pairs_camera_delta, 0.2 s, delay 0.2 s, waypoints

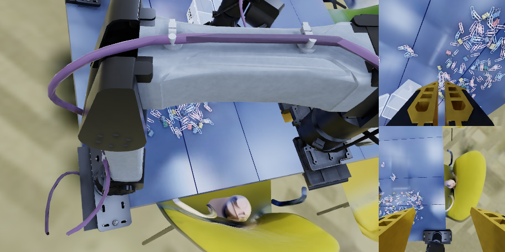R 191 34 455, 7 32 95, 21 92 -33, 93. L 59 -207 739, -28 48 83, -67 53 -53, 6. Camera 626, 38 -40 -84

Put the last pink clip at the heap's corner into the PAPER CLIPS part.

R: position x=+0 y=+0 z=+0 | L: position x=+18 y=-51 z=+24 rotation rx=-3.5 ry=+3.6 rz=+15.6 grip=-2
